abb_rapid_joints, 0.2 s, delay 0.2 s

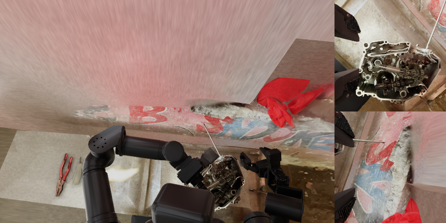R joints 23 -15 -33 -154 -8 74 38, 373 -349 229, 79 18 -59, 23 -97 2, 82. L joints 94 162 84 -116 156 39 72, 232 -76 211, 0 -17 -98, -76 -64 11, 60. Camera 64 44 1300, 43 0 -90, -1 -100 -1
T_ROB_R: MoveAbsJ [22.7,-15.3,-33.3,-153.7,-7.6,73.7,37.8], vmax, fine, tool0;
T_ROB_R: g_MoveTo 82.4;
T_ROB_L: MoveAbsJ [93.6,162.3,84.2,-115.5,155.8,39.3,72.2], vmax, fine, tool0;
T_ROB_L: g_MoveTo 59.8;

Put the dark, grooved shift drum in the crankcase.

Stop;
